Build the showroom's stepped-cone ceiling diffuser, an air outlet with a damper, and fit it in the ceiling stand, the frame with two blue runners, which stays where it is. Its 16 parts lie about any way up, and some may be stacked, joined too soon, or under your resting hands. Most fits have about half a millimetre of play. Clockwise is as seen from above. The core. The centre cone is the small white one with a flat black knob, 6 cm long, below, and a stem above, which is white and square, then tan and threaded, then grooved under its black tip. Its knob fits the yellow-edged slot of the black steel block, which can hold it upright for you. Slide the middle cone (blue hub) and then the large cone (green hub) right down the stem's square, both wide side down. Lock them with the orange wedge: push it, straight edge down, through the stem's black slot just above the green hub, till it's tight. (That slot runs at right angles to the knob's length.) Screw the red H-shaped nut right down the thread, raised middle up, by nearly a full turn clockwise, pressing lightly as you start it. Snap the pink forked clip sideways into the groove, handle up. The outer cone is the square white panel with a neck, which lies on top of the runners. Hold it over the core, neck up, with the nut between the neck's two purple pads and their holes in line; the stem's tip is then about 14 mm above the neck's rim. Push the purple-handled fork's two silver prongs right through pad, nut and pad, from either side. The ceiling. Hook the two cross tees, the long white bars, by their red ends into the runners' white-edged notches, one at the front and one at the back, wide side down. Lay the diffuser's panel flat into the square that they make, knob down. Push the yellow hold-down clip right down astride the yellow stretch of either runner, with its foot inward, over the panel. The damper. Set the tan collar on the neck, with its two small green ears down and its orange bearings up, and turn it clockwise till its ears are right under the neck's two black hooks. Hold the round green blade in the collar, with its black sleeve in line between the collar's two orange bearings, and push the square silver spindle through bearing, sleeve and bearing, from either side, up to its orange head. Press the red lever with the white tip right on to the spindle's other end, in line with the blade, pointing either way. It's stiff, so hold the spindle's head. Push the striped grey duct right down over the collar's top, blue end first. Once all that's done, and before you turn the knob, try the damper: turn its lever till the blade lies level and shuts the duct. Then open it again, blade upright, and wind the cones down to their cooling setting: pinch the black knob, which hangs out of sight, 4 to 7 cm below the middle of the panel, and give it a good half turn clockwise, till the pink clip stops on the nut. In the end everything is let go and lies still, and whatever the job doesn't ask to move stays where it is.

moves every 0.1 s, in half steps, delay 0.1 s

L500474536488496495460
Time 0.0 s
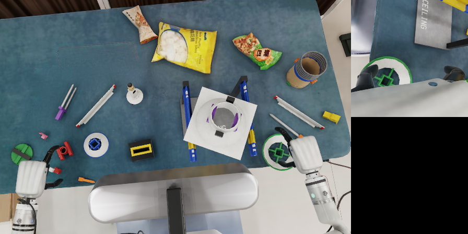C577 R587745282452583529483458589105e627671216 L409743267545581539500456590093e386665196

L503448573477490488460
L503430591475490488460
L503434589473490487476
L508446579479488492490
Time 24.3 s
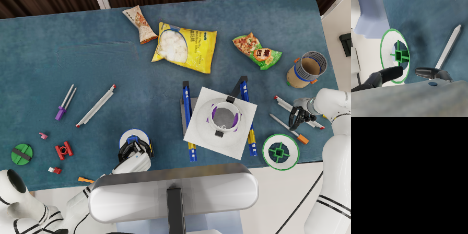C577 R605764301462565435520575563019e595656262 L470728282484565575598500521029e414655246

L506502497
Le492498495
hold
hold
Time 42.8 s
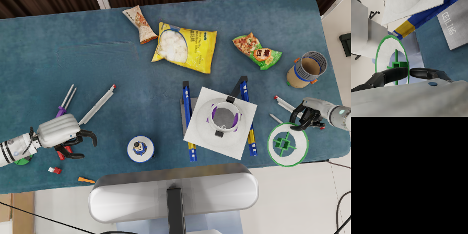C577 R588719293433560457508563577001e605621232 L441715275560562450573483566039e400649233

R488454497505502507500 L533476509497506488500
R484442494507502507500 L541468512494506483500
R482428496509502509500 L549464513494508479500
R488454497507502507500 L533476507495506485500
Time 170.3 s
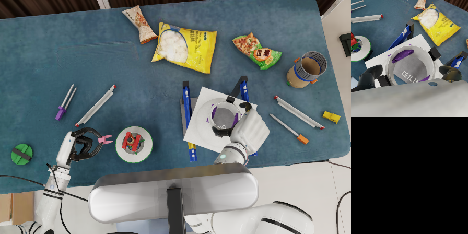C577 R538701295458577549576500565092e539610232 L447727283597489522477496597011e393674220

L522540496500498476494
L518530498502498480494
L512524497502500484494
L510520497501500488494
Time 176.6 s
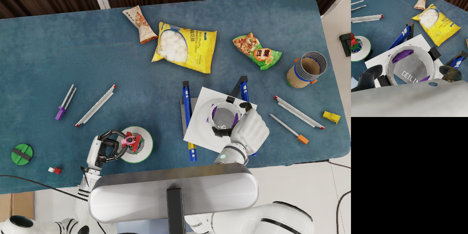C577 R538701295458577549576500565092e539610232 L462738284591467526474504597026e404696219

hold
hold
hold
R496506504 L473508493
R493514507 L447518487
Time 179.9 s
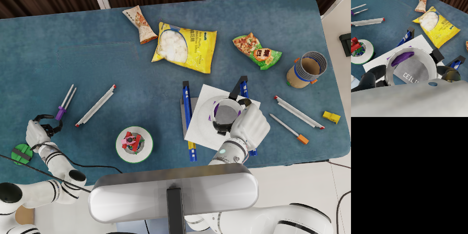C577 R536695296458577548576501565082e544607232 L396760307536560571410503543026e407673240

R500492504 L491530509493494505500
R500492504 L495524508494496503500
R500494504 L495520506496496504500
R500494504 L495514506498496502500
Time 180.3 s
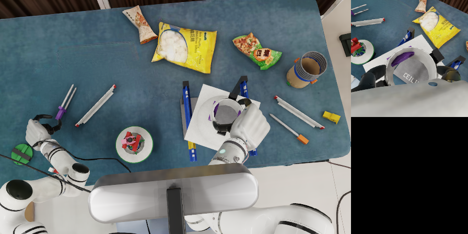C577 R536695296458577548576501565082e544607232 L393764309530564570408501539026e411676241

R500494504 L499514506496498502500
R500494504 L499514506496498502500
R500494504 L499512506498498502500
R500494502 L498514504498498502500
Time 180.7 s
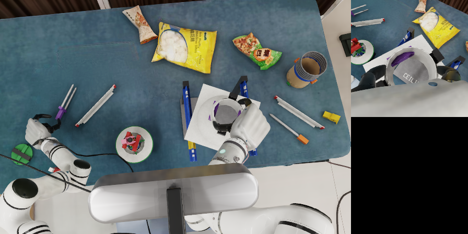C577 R536694297458577548576501565082e544607232 L391767309528567569407500537026e412678242

R500496502 L502510504
L504506502
L506502501
L504502500
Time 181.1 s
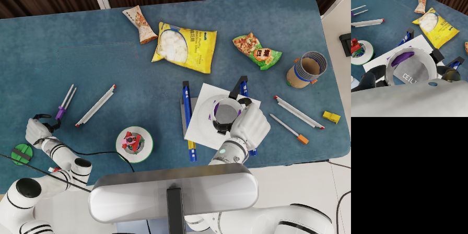C577 R536694297458577549576501565082e544607232 L391768310527567569407500537026e413679242

L504500500
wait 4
R475498514504488502490
R447496529507478507490
R443498531505476509490
R444502521503474506490
R436502514504470504490
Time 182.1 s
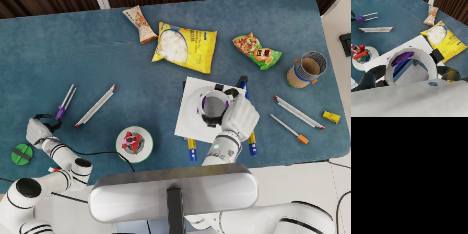C577 R526693302447572545565500576082e545608233 L392768310527567569407500537026e413679242

R453502507502478502490
R454504501500476502490
R440506500500468502490
R454504499500478502490
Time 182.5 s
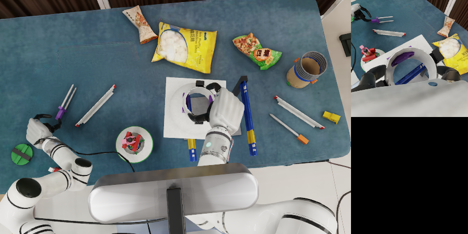C577 R514693304437570534548500588082e546608234 L392768310527567569407500537026e413679242

R456502498502478502490
R442504498502470502490
R456504498500476502490
R458504500502478502490
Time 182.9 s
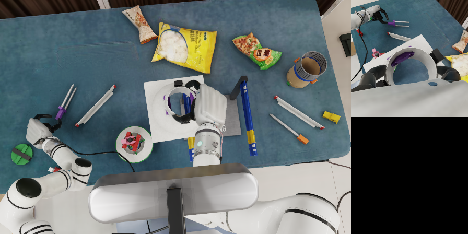C577 R503692304431568523531499595082e547608236 L392768310527567569407500537026e413679242

R442504500502470502490
R456506498500476500490
R458504500500478502490
R442502500502470502490
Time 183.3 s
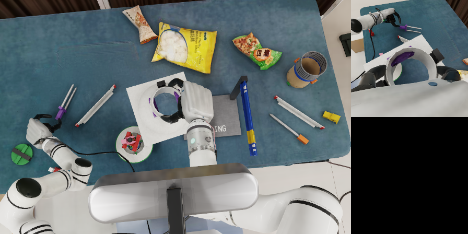C577 R493693304427567511513498599082e549610239 L392768310527567569407500537026e413679242

R456502500502478502490
R456504500502476502490
R440506498502468502490
R456504498500478502490
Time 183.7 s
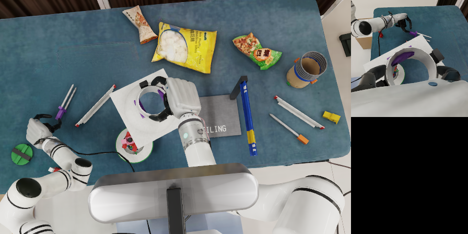C577 R483692304425566499496496600082e551612243 L392768310527567569407500537026e413679242

R462510494500478500490
R451514491502468498490
R446522481500462496490
R456530476500462496490
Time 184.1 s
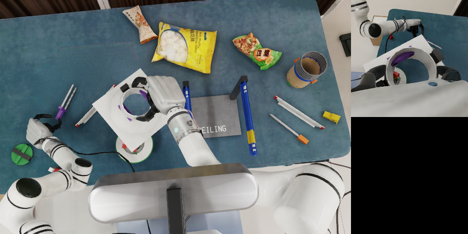C577 R474694302427566485476495597082e553615248 L392768310527567569407500537026e413679242

R467538467501464492490
R474542461501464490490
R480548454499464488490
R489552453499464486490
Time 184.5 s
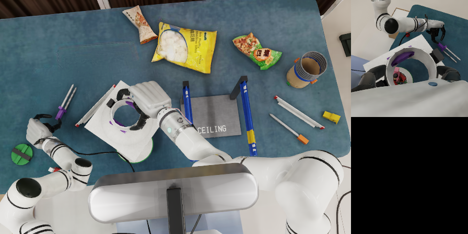C577 R468703294439572466448497585082e556621255 L392768310527567569407500537026e413679242

R491558451501466488490
R492562455501470488490
R497548468499480492490
R498548482498488496490
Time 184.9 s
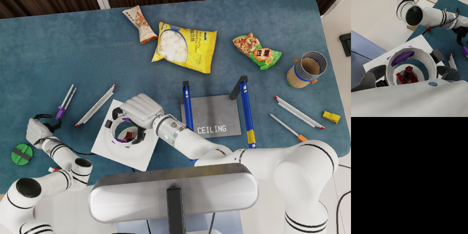C577 R466713287451576457434500575082e557627259 L392768310527567569407500537026e413679242

R497564490500492498490
R499556490
R501554494
R500562502
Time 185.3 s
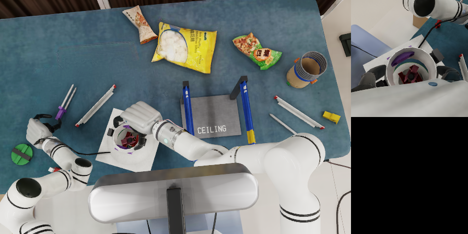C577 R466723286453576456432500573082e556635264 L392768310527567569407500537026e414680242

R502554496
R502522498 L506516517
L511530531
L519532528
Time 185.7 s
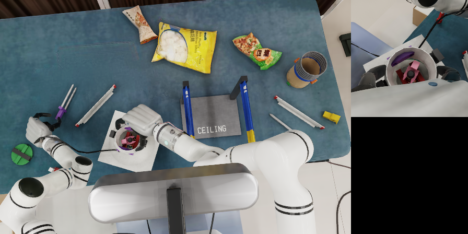C577 R466730285453576455431500573082e555641266 L392770313526567569407499536026e416682243

L518528520
L511516511500498500486
L510512505500500500486
L504506502500500500495
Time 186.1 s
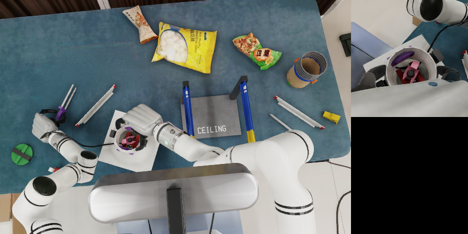C577 R466730285453576455431500573082e555641266 L394774316526567569407499536017e420686243

hold
L502502500498500500486
L504502498498500498486
L502502500500500498493
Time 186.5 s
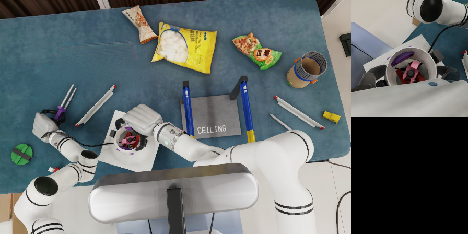C577 R466730285453576455431500573082e555641266 L394774316526568569407499536012e420686243

L500502500500500500494
L500502500500500500494
hold
hold
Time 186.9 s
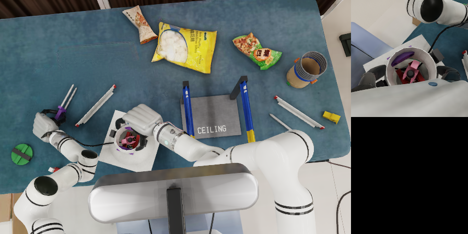C577 R466730285453576455431500573082e555641266 L394774316526568569407500536012e420685244

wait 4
L502484498
L502470498
L496460504
L493472505
L496478504
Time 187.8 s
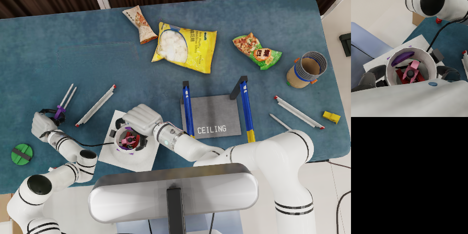C577 R466730285453576455432500573082e555641266 L394769316527567569407500536012e418681244

L498480502
L496478504
L498480502
L498480502
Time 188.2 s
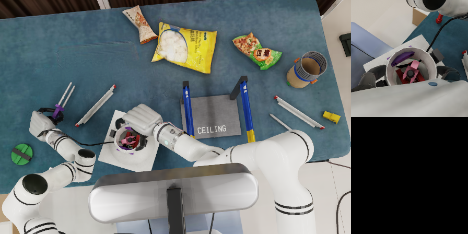C577 R466730285453576455432500573082e555641266 L394766316527568569407500536012e417679245

L498480502
L498480504
L498486502
L498492502
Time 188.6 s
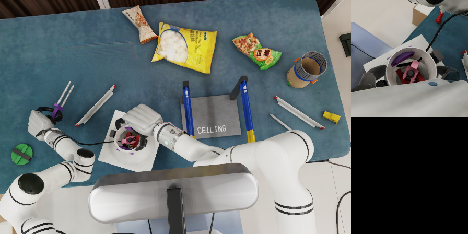C577 R466730285453576455432500573082e555641266 L394763316527568569407500536012e416676245

L498496502
L498496502
L498496502
L498496502
L498496502
L498496502
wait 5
R500506500500500498490
R500512498
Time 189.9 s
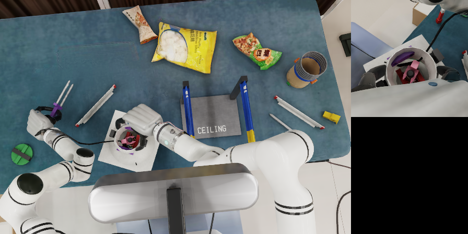C577 R466730285453576456432501573082e555641266 L394763316526567569407500536012e416676245

R500514498
R500512500
R502512502
R500514500
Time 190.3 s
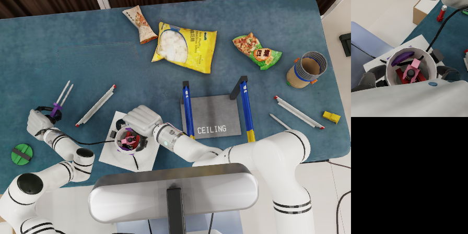C577 R466733285454576455432501573082e554643267 L394763316526567569407500536012e416676245

R500514500
R500512502
R502514502
R502514502
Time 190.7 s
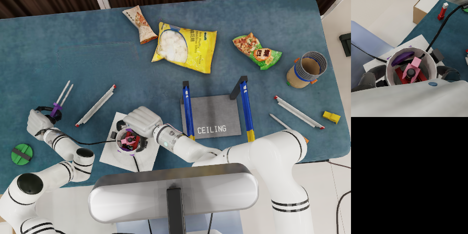C577 R466735285454576455432501573082e554646267 L394763316526567569407500536012e416676245

R502510500
R500510500
R500512502
R502512500
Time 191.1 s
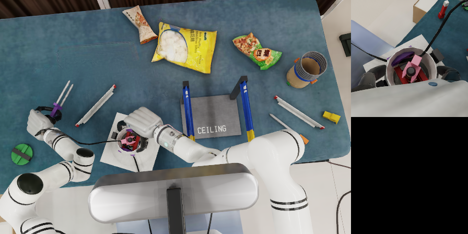C577 R466738285454576455432501573082e553648268 L394763316526567569407500536012e416676245

R502512502
R500514502
R500508500
R500506500
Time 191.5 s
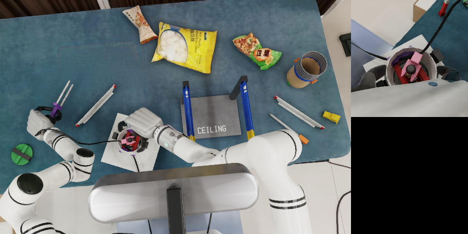C577 R466740285454577455432501573082e553650268 L394763316526567569407500536012e416676245

R500508500
R502508500
hold
hold
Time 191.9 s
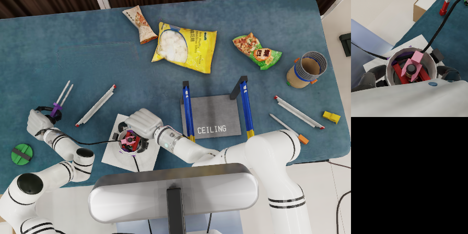C577 R466741285454577455432501573082e553651268 L394763316526567569407500536012e414673244

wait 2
L495474465491498487494
L489446431480494476494
L472426419479490472494
L474424421481490472494
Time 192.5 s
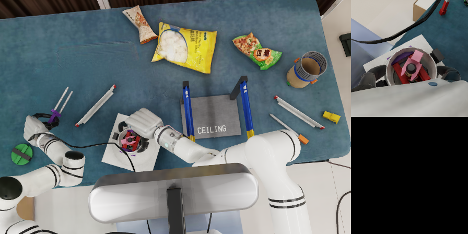C577 R466741285454577456432501573082e553651268 L394755305535571561407517532012e407659240

L476426419479490472494
L476424421479490470494
L477426423481488470494
L479428424481488470494
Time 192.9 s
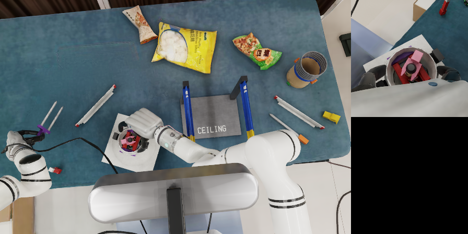C577 R466741285454577456432501573082e553651268 L390742287547573550412541523012e400636227

L495440433483490470494
L503450444485490472494
L507472467490494481494
L521488472490496479494
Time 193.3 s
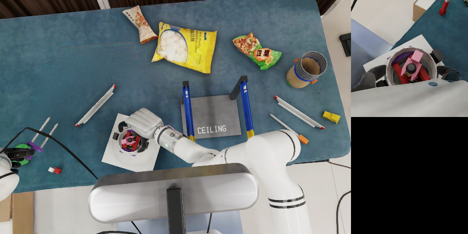C577 R466741285454577456432501573082e553651268 L391733275558570542420559513012e401625216

L542498458484504474494
L529500471490498481494
L532508481491500485494
L550518479488506481494
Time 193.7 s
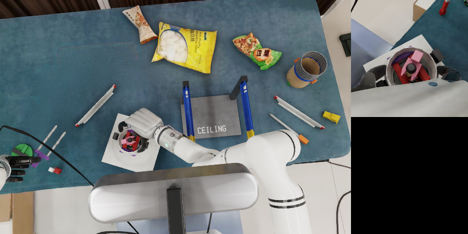C577 R466741285454577456432501573082e553651268 L398733269569564534429570510012e400624213

L556522477488506479494
L555520475490504479494
L559518470490502477494
L561518468488500475494
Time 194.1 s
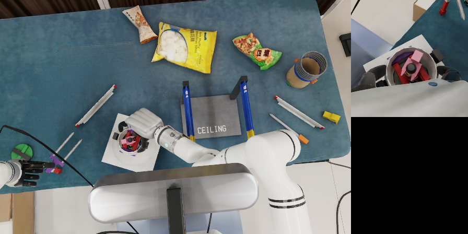C577 R466741285454577456432501573082e553651268 L411736264579555526442581507012e398627214

L560512462490496475494
L558506458494492475494
L555504455494492475494e483514470
L548498457496488476494e484510462
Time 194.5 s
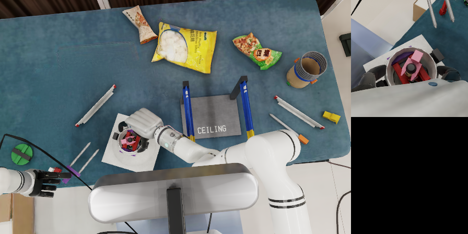C577 R466741285454577456432501573082e553651268 L423737256587542526457590501012e395630210

L549496451498486476494
L543494454498486480494
L542494458498484478494
L548494457500482476494
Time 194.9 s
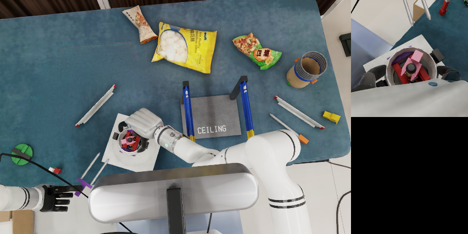C577 R466741285454577456432501573082e553651268 L433736246590527533472596497012e393631203

L540496462500484480494
L547510476502482482494
L554520487504478480494
L554520487502482482494
